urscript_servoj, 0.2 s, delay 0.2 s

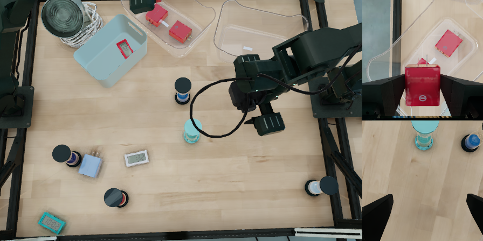R joints 15 79 65 -57 0 0, -69 -170 172, -7 33 -94, 97 23 1, 79. L joints 39 126 115 -60 8 -143, 286 45 140, 8 -34 -94, -100 0 -9, 48. Camera -308 -4 909, 27 -2 -96, -4 -100 1
servoj([0.2671, 1.3720, 1.1392, -0.9924, 0.0072, 0.0020]) # right
rq_move(2) # right
servoj([0.6753, 2.1978, 2.0099, -1.0508, 0.1391, -2.5023]) # left
rq_move(102) # left

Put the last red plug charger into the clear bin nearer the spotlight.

rq_move(1) # right
servoj([0.6697, 2.2188, 1.9377, -0.9544, 0.1397, -2.5130]) # left
rq_move(245) # left
